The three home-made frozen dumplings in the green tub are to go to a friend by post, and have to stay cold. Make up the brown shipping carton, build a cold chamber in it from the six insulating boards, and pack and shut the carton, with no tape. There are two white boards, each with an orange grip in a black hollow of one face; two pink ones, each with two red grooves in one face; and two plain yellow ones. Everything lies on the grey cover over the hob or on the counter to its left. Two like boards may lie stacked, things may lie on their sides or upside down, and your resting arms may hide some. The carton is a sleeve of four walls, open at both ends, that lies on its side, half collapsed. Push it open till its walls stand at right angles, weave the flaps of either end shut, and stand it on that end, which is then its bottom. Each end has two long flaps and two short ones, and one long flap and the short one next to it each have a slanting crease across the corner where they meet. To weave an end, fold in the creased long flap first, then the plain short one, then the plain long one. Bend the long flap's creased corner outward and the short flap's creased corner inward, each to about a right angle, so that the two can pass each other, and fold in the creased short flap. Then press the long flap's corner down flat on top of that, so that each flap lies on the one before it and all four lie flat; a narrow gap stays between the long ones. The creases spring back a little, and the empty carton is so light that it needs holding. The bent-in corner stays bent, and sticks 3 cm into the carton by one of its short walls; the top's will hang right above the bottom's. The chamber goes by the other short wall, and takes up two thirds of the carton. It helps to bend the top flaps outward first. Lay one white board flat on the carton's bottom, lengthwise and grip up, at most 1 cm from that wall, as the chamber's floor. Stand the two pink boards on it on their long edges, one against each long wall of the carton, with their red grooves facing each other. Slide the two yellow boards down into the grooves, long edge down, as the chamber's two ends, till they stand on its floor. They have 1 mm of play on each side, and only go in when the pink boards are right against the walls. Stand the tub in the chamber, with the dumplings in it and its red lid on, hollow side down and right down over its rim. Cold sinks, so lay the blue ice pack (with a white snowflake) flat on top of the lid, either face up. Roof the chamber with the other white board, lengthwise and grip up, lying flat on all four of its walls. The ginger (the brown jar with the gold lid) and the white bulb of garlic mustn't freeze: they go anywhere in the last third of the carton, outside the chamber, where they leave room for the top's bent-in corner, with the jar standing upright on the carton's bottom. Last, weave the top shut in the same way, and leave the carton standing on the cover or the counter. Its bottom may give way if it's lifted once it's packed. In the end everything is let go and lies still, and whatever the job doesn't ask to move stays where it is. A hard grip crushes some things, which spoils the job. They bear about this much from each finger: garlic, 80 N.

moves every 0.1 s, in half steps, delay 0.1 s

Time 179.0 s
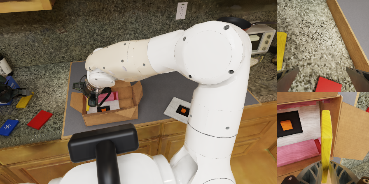C544 R445637390461581543408466482010e534542321 L362653402527572564595471491071e371587283

L435548503497492523500
L441546500496492521500
L465530499497496513500
L469526498498498511500
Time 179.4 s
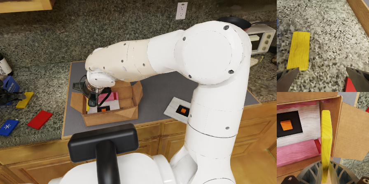C544 R445637390461581543408466482010e534542321 L350660404514575565599485496071e372587285

L467524501499498513500e497514505
L469528496496496511500
L478520501500498508500
L480516500500498508500
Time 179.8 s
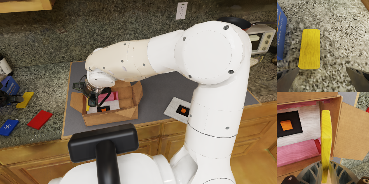C544 R445637390461581543408466482010e534542321 L344664404507576565600493498071e372589287

L483516497499498506500
L485514499
L485516497497498505500
L485514497497498505500
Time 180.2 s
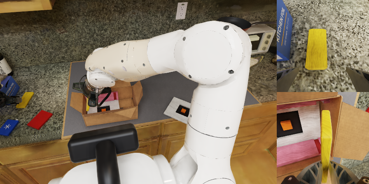C544 R445637390461581543408466482010e534542321 L341665404503576565600497499071e372590287

L489514498499500504500
L491512498
L495510497
L497508496
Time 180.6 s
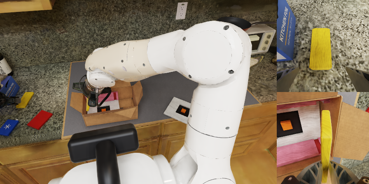C544 R445637390461581543408466482010e534542321 L339666405501576565600499499071e372590288

L499508496
L499508496
L499508496
L500506498
hold
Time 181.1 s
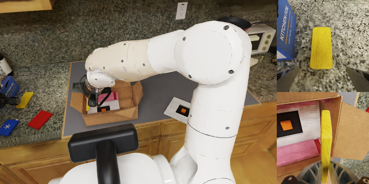C544 R445637390461581543408466482010e534542321 L339667404501576565600499499071e372590288

hold
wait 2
R498504498
R495510495501498504492
R494514493
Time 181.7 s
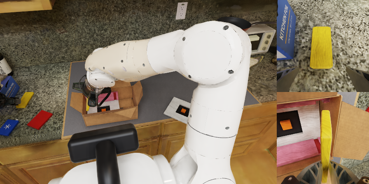C544 R444637390461581544408465481010e534542321 L339667404501576565600499499071e372590288

R501514494
R502512500
R502516500
R502518498
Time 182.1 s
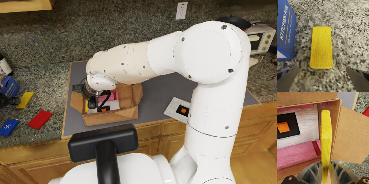C544 R444639390459580544409464481010e534542321 L339667404501576565600499499071e372590288

R502516498
R502514498
R502514500
R502514500
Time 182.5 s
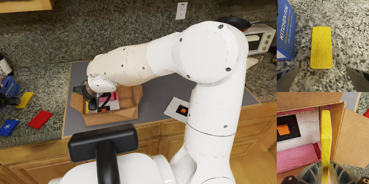C544 R444641389459580543409464481010e533543322 L339667404501576565600499499071e372590288

R502514500
R502514498
R502514498
R501516496
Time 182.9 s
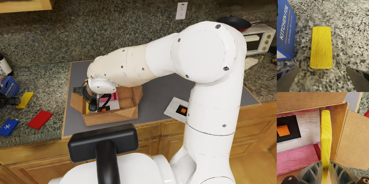C544 R444642390459580544409464481010e533543323 L339667404501576565600499499071e372590288

R500500500500500500492
R500500500
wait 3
R505504497
R509508494498500498492
